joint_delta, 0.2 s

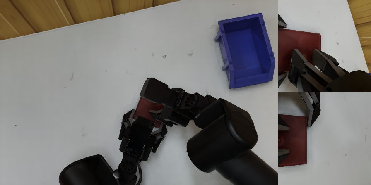R joints 7 -27 27 -129 27 69 52, 322 -130 44, 27 39 -88, 82 -57 0, 35. L joints -7 22 -64 -107 34 33 37, 299 -95 13, 63 -44 -64, -57 -82 0, 78. Camera 203 -48 954, 18 -4 -98, -23 -97 0

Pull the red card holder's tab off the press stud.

R504504497510497488493499 L500500500500500500500488
